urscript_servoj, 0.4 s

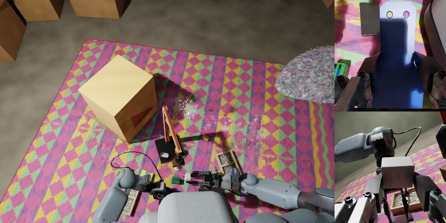R joints -24 22 -66 102 73 30 -45, 262 -44 359, 12 99 -2, 90 -12 -42, 38. L joints 74 -56 -12 -104 8 13 78, 206 44 204, -21 -75 -63, -97 10 21, 42. Camera 42 43 1476, 48 0 -88, -3 -100 -2
servoj([-0.4239, 0.3861, -1.1598, 1.7726, 1.2696, 0.5255, -0.7920]) # right
rq_move(160) # right
servoj([1.2888, -0.9732, -0.2128, -1.8147, 0.1357, 0.2193, 1.3606]) # left
rq_move(150) # left

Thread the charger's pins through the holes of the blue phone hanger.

servoj([-0.4239, 0.3847, -1.1598, 1.7721, 1.2695, 0.5254, -0.7926]) # right
rq_move(255) # right
servoj([1.2486, -0.9464, -0.2178, -1.6742, -0.2153, 0.1288, 1.3705]) # left
rq_move(255) # left
